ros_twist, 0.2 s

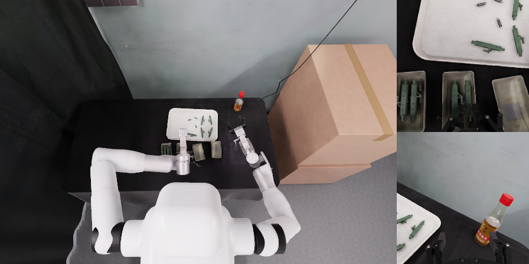R 598 -234 118, 95 30 -10, 32 -88 35, 71. L 435 44 38, 54 5 -84, 9 -100 0, 14. Camera -4 -22 1184, 45 -1 -90, 1 -100 1

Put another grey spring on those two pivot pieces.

right_twist: {linear: {x: 0.000, y: 0.000, z: 0.000}, angular: {x: 0.00, y: 0.00, z: 0.00}}
right_gripper: {position: 0.071}
left_twist: {linear: {x: 0.053, y: -0.001, z: 0.079}, angular: {x: 0.00, y: 0.00, z: -0.04}}
left_gripper: {position: 0.015}
